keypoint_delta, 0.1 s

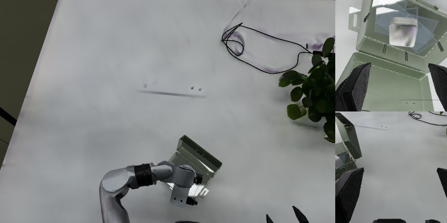R 347 878 75, -27 26 93, 96 6 27, 82. L 78 942 195, 15 97 21, -94 8 32, 66. Camera 1057, 1 91 42, 100 -2 0

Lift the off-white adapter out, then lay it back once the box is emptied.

R500500500 L505504499494498496485506496
